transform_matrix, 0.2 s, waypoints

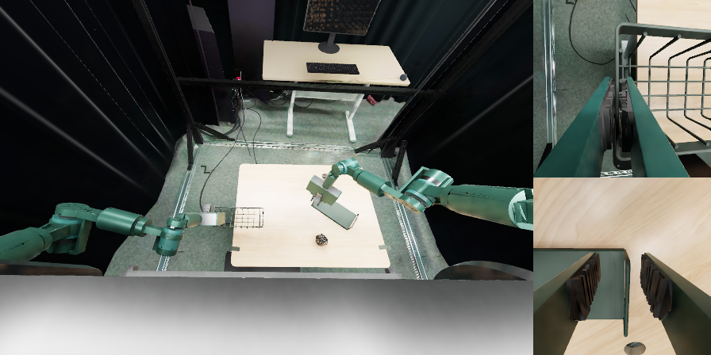R 428 -284 65, -7 4 -100, 61 79 -1, 36. L 296 223 184, 34 -9 -94, -1 -100 9, 6. Base. Camera 60 1 987, 48 -2 -88, 1 -100 2
right matrix: -0.788 0.612 -0.069 0.428 0.611 0.791 0.044 -0.284 0.081 -0.008 -0.997 0.065; gripper: 0.036
left matrix: 0.942 -0.009 0.335 0.296 0.022 -0.996 -0.089 0.223 0.335 0.091 -0.938 0.184; gripper: 0.006
base: 0.000 0.000 0.000

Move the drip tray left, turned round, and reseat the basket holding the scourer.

right matrix: -0.788 0.612 -0.069 0.428 0.611 0.791 0.043 -0.285 0.081 -0.008 -0.997 0.062
left matrix: 0.942 -0.009 0.336 0.296 0.022 -0.996 -0.089 0.223 0.335 0.091 -0.938 0.184; gripper: 0.000
base: 0.000 0.000 -0.001
